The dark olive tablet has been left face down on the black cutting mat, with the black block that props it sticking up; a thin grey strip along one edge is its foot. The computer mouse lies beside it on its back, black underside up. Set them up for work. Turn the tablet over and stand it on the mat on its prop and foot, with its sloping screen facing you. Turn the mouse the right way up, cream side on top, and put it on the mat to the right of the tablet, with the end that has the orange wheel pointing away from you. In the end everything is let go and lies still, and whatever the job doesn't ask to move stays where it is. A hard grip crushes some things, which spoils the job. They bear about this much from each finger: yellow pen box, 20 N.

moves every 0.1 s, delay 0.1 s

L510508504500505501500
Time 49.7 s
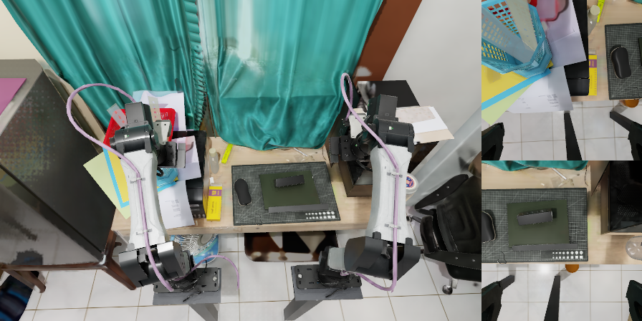C556 R576673371497588547600502504090 L445673366500589546600500500090

L519515509501509501500
L529523513501514502500
L532522515503516502500
L523512513505512503500
L523511514506512503500
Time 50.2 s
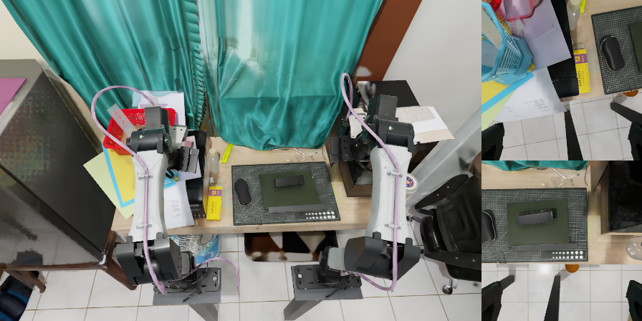C556 R576673371497588547600502504090 L454682368506590542599500486090

L525513515507513503500
L526514514506513503500
L527516514506513503494
L528516517507514503494
L529518516507514503500
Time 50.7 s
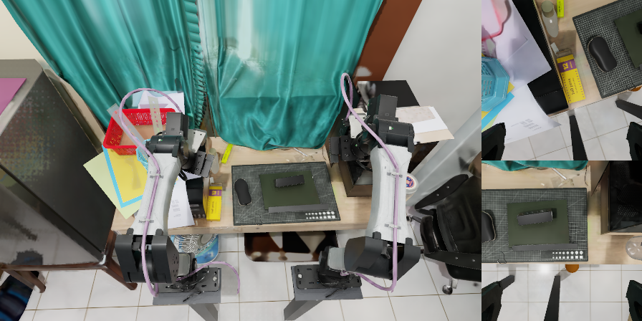C556 R576673371497588547600502504090 L465690372511589544595503470086

L530520517506515503500
L532522519506515503500
L532523519506515503500
L533524518507515502500
L534523518507515502500
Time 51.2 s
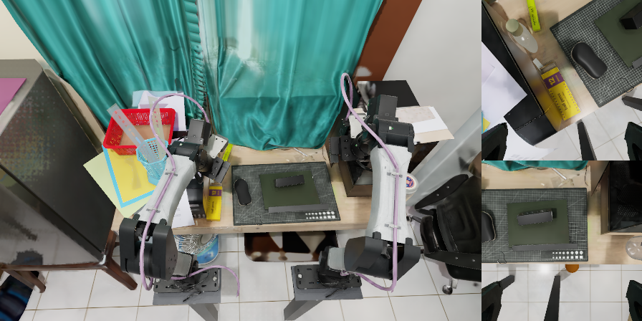C556 R576673371497588547600502504090 L477700377517588544587507451084

L535523519508516502500
L536523519508516502500
L536524518508516502500
L536524517509516502500
L525515514507511502500
